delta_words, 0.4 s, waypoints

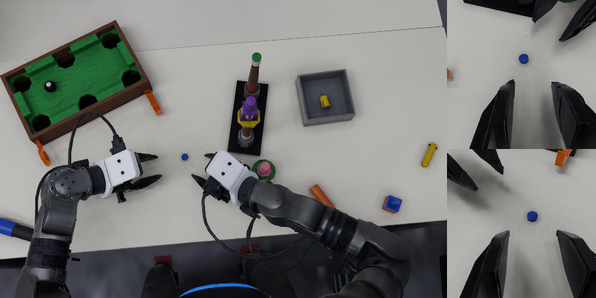R -38 910 213, -73 49 47, 54 0 84, 37. L -130 901 210, 77 55 32, 31 11 -94, 32. Camera 946, 0 96 26, 100 0 0

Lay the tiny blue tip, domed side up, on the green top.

R left 6 down 10 away 6 ccw 1 tipright 1 open 1 L left 18 up 2 away 6 tipaway 1 ccw 1 tipleft 2 open 1
